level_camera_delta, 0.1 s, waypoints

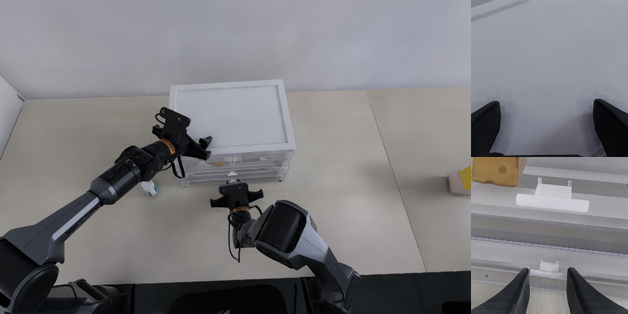R -9 852 329, -15 49 86, 98 -3 18, 29. L -111 645 395, 39 60 70, 87 0 -49, 74. Camera 888, 0 89 45, 100 0 0

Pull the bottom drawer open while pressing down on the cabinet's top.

R499500483500500500471 L499514499498500503501
